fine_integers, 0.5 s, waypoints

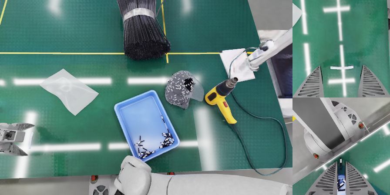R 367 -16 23, 0 0 -100, 56 83 0, 21. L 502 467 27, 0 -7 -100, -100 5 0, 119. Camera 423 -32 834, 32 -6 -95, -4 -100 5
36683,-1607,2311,9135,30047,52,2136,50152,46656,2706,21268,-22408,745,11897

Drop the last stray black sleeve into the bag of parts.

36556,-1620,1357,9183,30053,28,2230,50156,46657,2711,21272,-22406,740,12000
